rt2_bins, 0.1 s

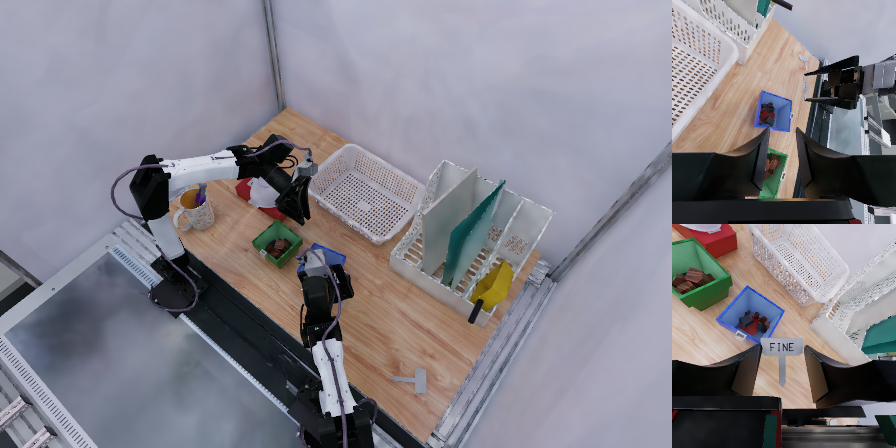R 238 -116 161, 80 46 -39, 59 -72 36, 65. L 314 50 222, 7 -91 -40, -82 -28 50, 36. Camera -169 -454 1235, 43 35 -84, 63 -78 0

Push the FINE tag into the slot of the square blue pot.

0 125 134 133 128 123 131 182 128 122 122 130 135 124 145
